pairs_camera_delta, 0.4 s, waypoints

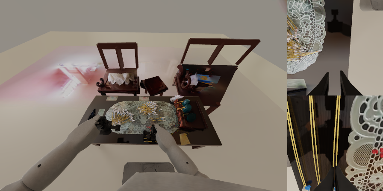R 101 392 841, 1 63 78, 2 -78 63, 2. L -280 294 712, -1 64 77, -3 77 -64, 17. Base. Camera 914, 0 -63 -78

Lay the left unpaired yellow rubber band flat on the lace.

R: position x=+0 y=+0 z=+0 rotation rx=+0.0 ry=+0.1 rz=+0.0 grip=+17 | L: position x=+0 y=+0 z=+0 grip=+1 | base forward=+0 left=+0 turn_left=+0.0
